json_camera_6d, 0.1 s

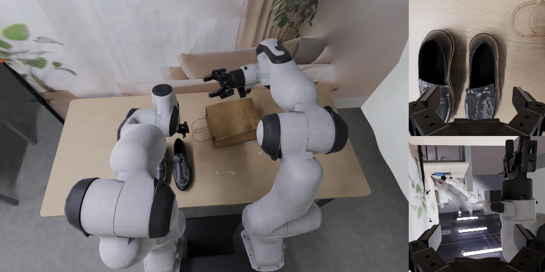R 13 -207 1015, -96 27 0, 23 82 -53, 85. L -141 6 1099, 1 50 87, 99 -14 7, 85. Camera 1157, -1 -50 -86
{"right": {"position": [0.013, -0.207, 1.015], "rotation": [0.143, 0.508, 0.849, 0.227, 0.819, -0.528], "gripper": 0.085}, "left": {"position": [-0.141, 0.006, 1.099], "rotation": [-0.153, -0.856, 0.494, 0.988, -0.136, 0.070], "gripper": 0.085}}

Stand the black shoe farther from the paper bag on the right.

{"right": {"position": [0.013, -0.207, 1.014], "rotation": [0.142, 0.508, 0.849, 0.227, 0.818, -0.528], "gripper": 0.085}, "left": {"position": [-0.164, -0.026, 1.065], "rotation": [-0.148, -0.854, 0.499, 0.989, -0.132, 0.067], "gripper": 0.085}}
